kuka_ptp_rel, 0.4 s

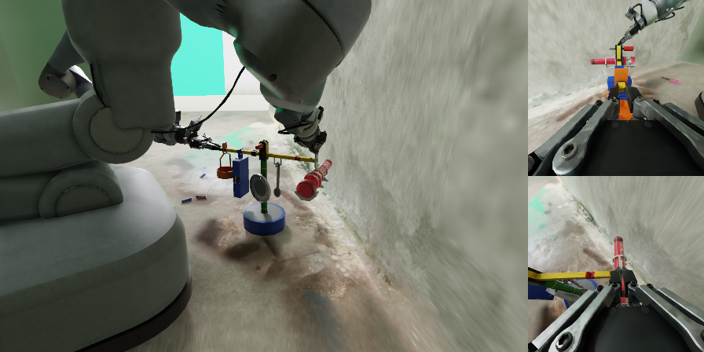R joints -35 30 -32 116 64 -24 21, 480 -115 310, 65 40 -64, 54 -84 2, 5. L joints 100 -51 -36 -93 -30 -27 56, 288 197 277, 52 -83 -18, -85 -53 0, 12. Camera -104 -749 558, 49 79 -36, 85 -52 0

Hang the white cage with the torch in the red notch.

R: PTP_REL {A1 0.76, A2 0.63, A3 -1.59, A4 1.05, A5 0.55, A6 0.03, A7 2.30}
R: GRIP(0.0)
L: GRIP(0.0)
